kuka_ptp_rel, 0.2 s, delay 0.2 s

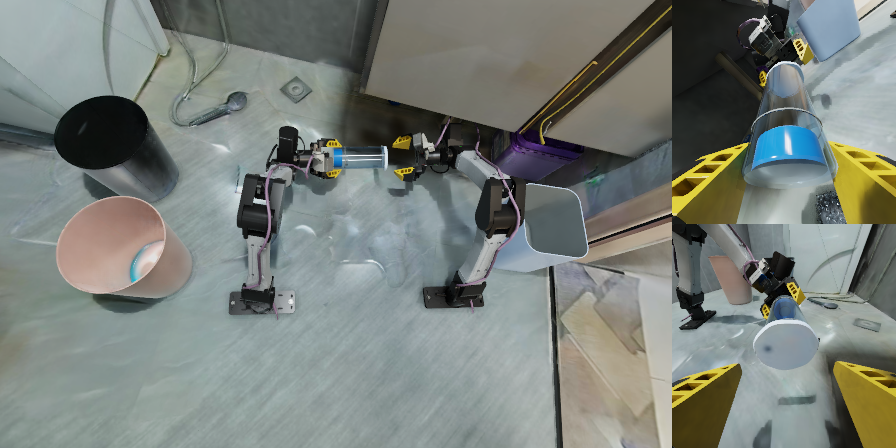R joints 4 120 86 -26 -77 -61, 434 -124 158, 5 98 -19, 100 -5 2, 94. L joints -10 121 71 25 70 62, 441 69 141, 13 -98 -14, -79 -2 -61, 71. Camera -119 185 1045, 34 -10 -93, -4 -99 10

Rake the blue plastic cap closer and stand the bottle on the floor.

R: PTP_REL {A1 1.34, A2 -0.51, A3 -1.58, A4 6.20, A5 0.77, A6 4.88}
L: PTP_REL {A1 0.00, A2 0.00, A3 0.00, A4 0.00, A5 0.00, A6 0.09}
L: GRIP(49.9)
